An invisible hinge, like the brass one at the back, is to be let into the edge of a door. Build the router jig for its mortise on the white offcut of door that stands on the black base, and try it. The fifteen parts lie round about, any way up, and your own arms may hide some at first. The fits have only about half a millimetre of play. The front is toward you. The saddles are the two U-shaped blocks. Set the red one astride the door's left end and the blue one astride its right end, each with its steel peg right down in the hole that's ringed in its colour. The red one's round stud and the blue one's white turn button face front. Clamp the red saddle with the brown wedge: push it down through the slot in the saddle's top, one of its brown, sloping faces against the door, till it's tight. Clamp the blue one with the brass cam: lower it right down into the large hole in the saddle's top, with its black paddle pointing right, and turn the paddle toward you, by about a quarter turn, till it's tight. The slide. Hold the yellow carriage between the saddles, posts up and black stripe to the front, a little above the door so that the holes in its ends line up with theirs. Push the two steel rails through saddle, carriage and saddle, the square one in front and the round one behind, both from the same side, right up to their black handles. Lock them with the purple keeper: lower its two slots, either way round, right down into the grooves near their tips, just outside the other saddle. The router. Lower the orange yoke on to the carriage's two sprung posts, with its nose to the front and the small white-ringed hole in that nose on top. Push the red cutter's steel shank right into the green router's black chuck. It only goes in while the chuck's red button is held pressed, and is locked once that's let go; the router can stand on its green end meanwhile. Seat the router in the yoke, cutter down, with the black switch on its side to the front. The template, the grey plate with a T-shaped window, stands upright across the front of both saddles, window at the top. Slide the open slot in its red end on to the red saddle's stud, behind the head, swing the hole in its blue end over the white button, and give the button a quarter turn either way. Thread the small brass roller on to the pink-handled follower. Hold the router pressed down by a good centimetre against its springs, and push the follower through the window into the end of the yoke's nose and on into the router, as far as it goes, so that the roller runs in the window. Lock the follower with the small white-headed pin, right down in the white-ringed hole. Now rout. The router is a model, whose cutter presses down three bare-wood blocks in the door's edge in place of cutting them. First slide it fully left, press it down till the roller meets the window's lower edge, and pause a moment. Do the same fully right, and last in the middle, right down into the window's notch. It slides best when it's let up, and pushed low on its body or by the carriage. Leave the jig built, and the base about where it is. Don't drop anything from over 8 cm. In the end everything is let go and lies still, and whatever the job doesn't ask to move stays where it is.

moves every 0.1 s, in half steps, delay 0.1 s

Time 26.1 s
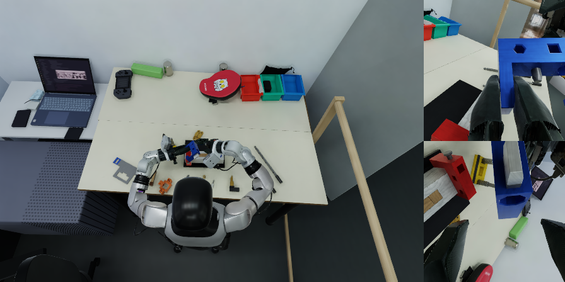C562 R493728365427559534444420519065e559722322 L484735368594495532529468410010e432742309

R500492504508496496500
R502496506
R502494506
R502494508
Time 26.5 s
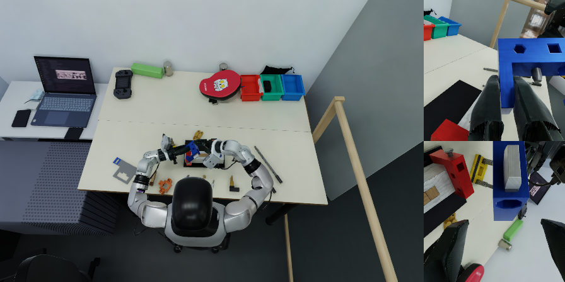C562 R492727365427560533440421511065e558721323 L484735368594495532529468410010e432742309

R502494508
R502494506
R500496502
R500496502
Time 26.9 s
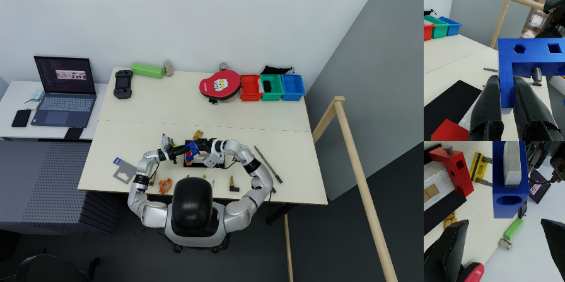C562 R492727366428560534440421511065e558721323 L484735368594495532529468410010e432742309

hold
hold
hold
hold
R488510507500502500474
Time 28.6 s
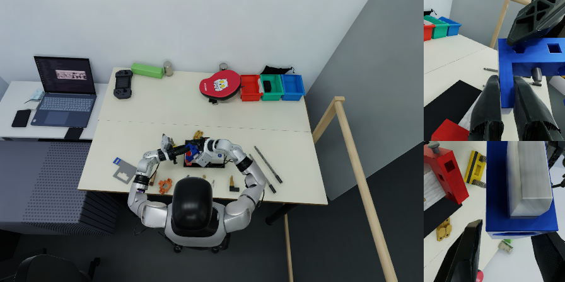C562 R485733370428560535440421512040e552724326 L484735368594495532529468410010e432742309

hold
hold
hold
hold
R498500498500500500461
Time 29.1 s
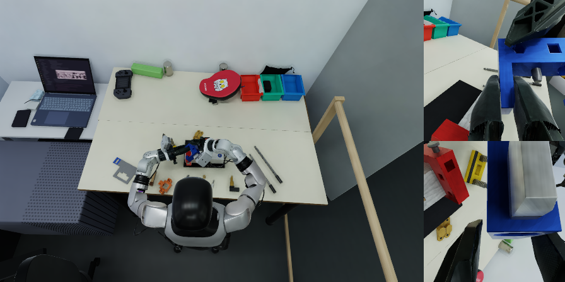C562 R485733370428560535440421512040e552724326 L484735368594495532529468410010e432742309

R500500498498500500461
R500500498500500500476
R500500498500500500477
R500500500500500500477
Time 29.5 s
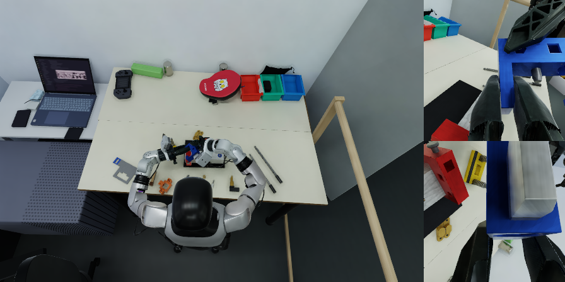C562 R485733370428560535440421512024e552724326 L484735368594495532529468410010e432742309

R500500500500500500477
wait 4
L500500500500500500514
L500500500500500500509
L502500500500500500506
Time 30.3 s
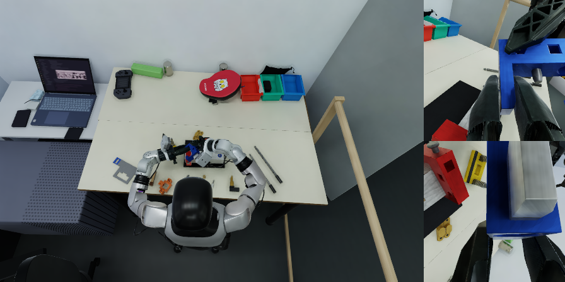C562 R485733370428560535440421512024e552724326 L484735368594495533529468410011e432742309

hold
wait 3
R516510503505502488490 L486502495
R532520509513502473490 L469502489
R546526510516504461490 L453504482
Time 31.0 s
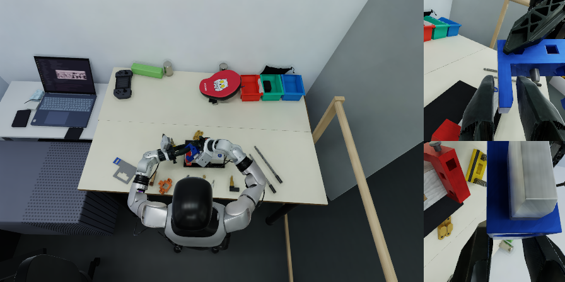C562 R486734370430562536437423511024e552724326 L483735368594495532529468410018e431742309

R551526512518504459490 L443504481
R555522514520504459490 L471512475
R559520513520504457490 L501518474
R561518515520504457490 L513512481
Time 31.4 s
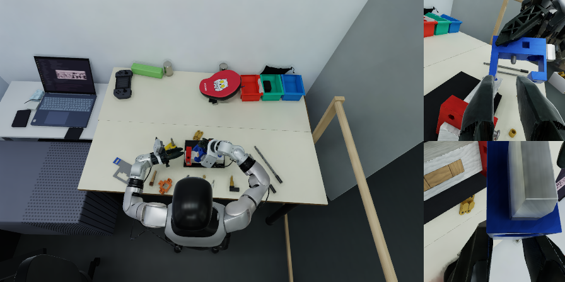C562 R495739372447572545421439505024e555721325 L476737364594495532529467410018e428742305

R561516515520504459490 L508504494
R561518515520506459490 L500504500
R561516515522506459490 L500506500
R557518515522506457490 L500506498
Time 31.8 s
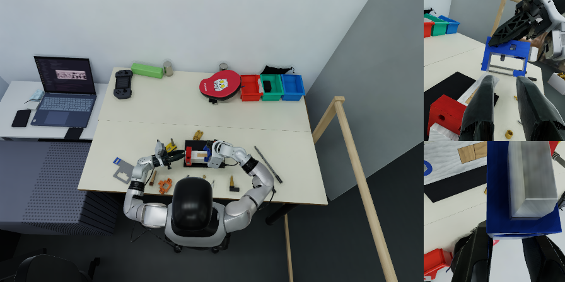C562 R504742374464577553410457502024e558719324 L478738362594494532529468410018e428743303

R553520514520506459490 L500506500
R536514510515504471490 L500504500
R532516509513504473490 L500504500
R528518507513506473490
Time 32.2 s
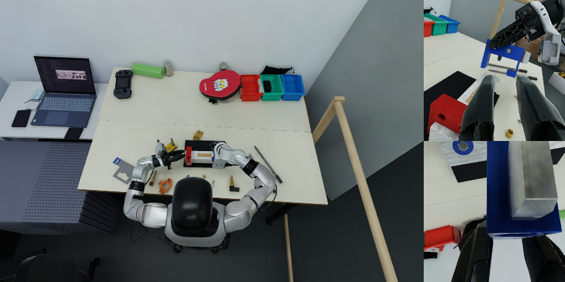C562 R512745376483576563402478499024e559718322 L478738362594494532529468410018e428743303

R528518507515506471490
R520516507513506479490
R514514505509504484490
R510516504507504488490
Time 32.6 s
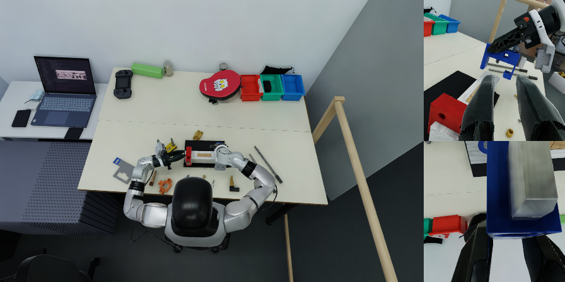C562 R515749377493573568400492499024e559720322 L478738362594494532529468410018e428743303

R508516504507504488490
R510516504507504488490
R508510504508504490490
R508504504506504494490
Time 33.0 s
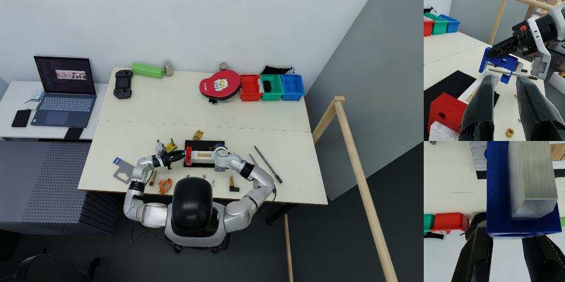C562 R516752377498571571400498500024e558721322 L478738362594494533529468410018e428743302

R506500504
R506500504
R506500502
R506500502
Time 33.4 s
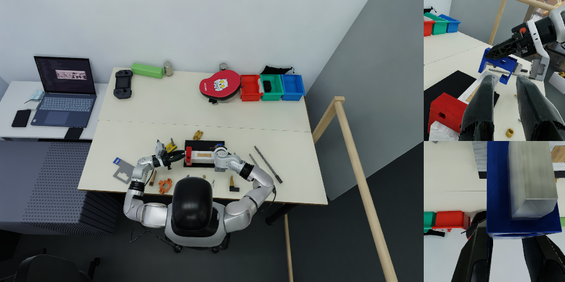C562 R516752377499570572400499500024e558722322 L478738362594494533529468410018e428743302

R504500502
hold
hold
hold
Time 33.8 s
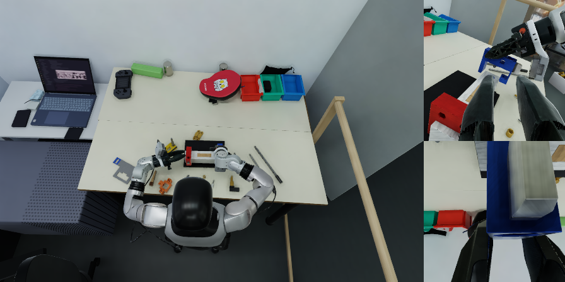C562 R516752377501569572400500501024e558722322 L478738362594494533529468410018e428743302

hold
R502500500498500498490
R504500500
hold
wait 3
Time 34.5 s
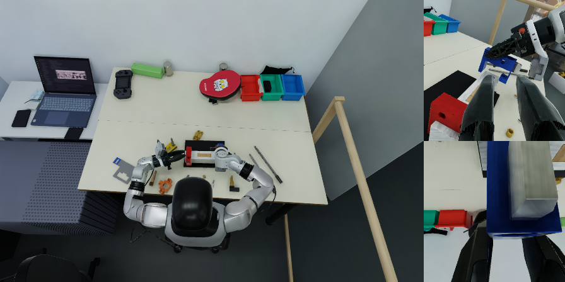C562 R517752378502569572400501501024e558722322 L478738362594494533529468410018e428743302

hold
hold
hold
R500502498500502500490
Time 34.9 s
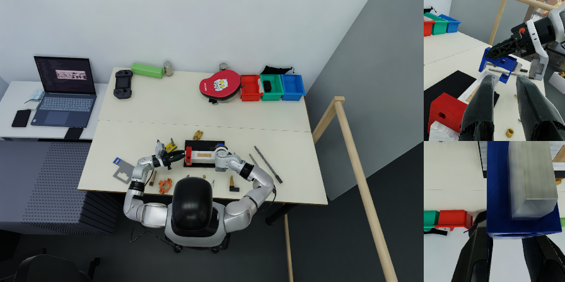C562 R517752377502570572400501501024e558722322 L478738362594494533529468410018e428743302

R498504498
R498510498
R496516498
R498516500
R498516502
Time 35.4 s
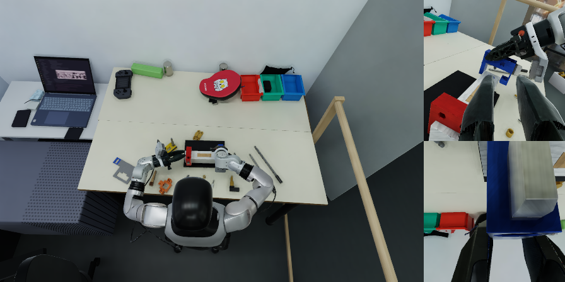C562 R517754377502570571400501502024e558722322 L478738362594494533529468410018e428743302

R498518500
R498516500
R498518500
R498522498
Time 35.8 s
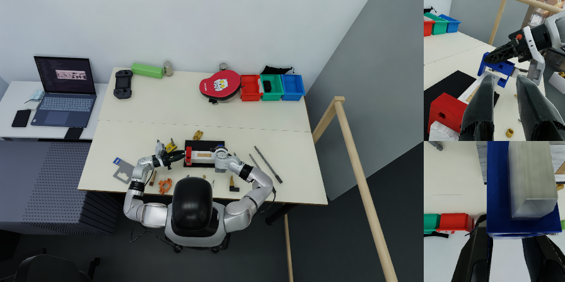C562 R517755377502570572400501502024e558724322 L478738362594494533529468410018e428743302

R498520498
R498518498
R498520498
R498520498
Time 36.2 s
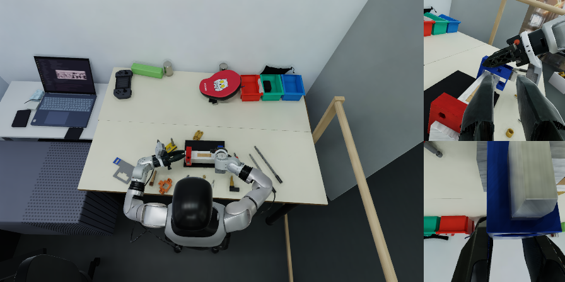C562 R517758377502570571400501502024e558725321 L478738362594494533529468410018e428743302

R498520498
R498520498
R496518498
R498516496
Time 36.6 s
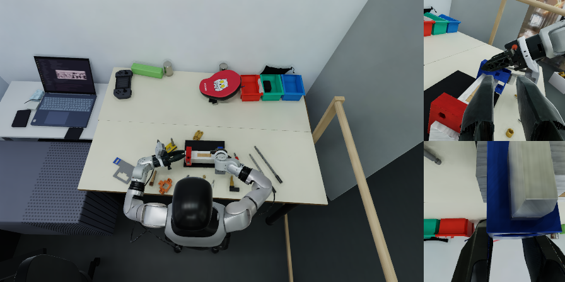C562 R517761377502570571400501502024e558726321 L478738362594494533529468410018e428743302

R498516494498500500490
R498512496e500496502
R498510496e500496502
R498508494
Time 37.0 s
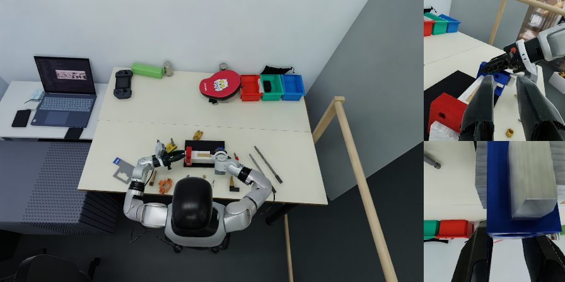C562 R517762377503570572400501502024e557726321 L478738362594494533529468410018e428743302

R498506496
R498506496
R498506496
R498506496
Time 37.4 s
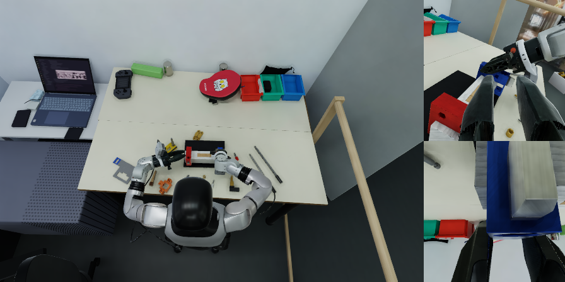C562 R517762378503570572400501503024e558726321 L478738362594494533529468410018e428743302

R498506496
R500504498498500500514
R500500500500500500509
R500500500500500500507
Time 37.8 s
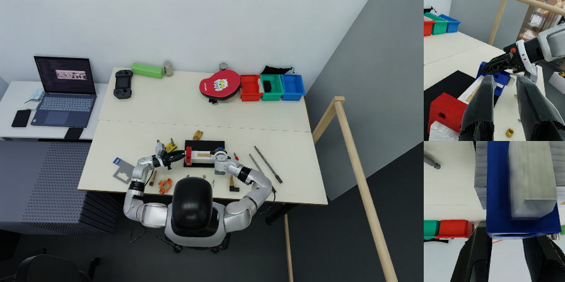C562 R517762377503570571400501503029e558726321 L478738362594494533529468410018e428743302

hold
hold
hold
R500482490500500500540 L492504496513502511540
R499464478500500500540 L482510495525506523540
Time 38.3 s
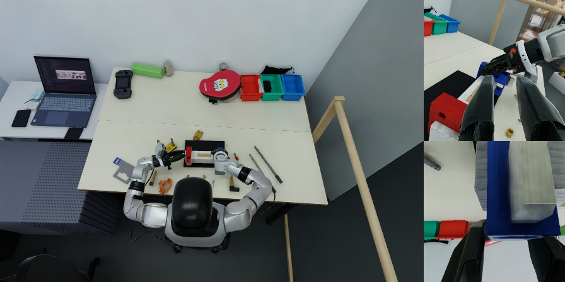C562 R517762377503570571400501503040e558725321 L478738362594495532529469410025e428743302

R511442475498502500535 L478516493531508531540
R525430483498502502516 L478518493533508531531
R522450489498502502506 L486510495523506521519
R526462501498498502500 L484510495523508521507
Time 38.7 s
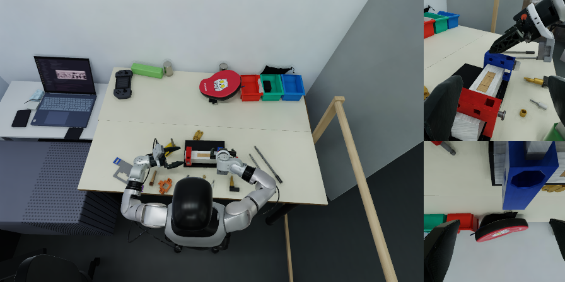C562 R520754375504570571400501505081e561722320 L475740361596503529529487405074e426741302

R535464512502496500500 L482512493527510525500
R531472513 L478514493533512531500
R510488506 L478512491535512532500
R500496502 L478512491533514533500
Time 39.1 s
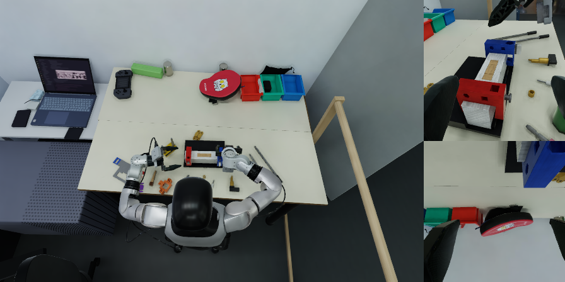C562 R526748375504570571400502504081e564717318 L472743359596514524523509403080e425740302

R502496502 L477512489533514531500
R502496502 L478512491533514531500
R502496502 L478512491533516531500
L476512491533516531500e482474501
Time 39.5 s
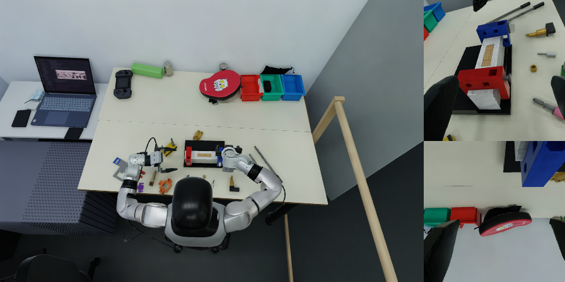C562 R525748375503570571400501503081e564716318 L469746356594528518509530405080e423737302

L476512491533518531500e480470501
L479514487531520531500
L483514487531520529500
L479514487529520531500
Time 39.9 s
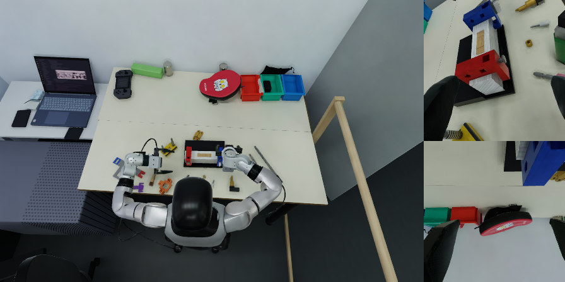C562 R526747376503570571400501504081e564716318 L465748354590542515492548413080e421733303

L477514487529520533500
Re502490500 L475514489529520533500e484470499
Re502490500 L477512489531522531500e484468499
R500504498 L479516487527524531500
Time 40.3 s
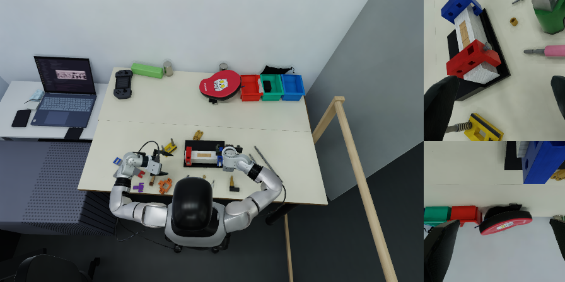C562 R526747376504569572400502504081e565716318 L461751351582556512471559425080e419731302

R496506496 L481518487525524529500
L477516487525522531500
L475516487527524531500
L475514487527524531500e490476494
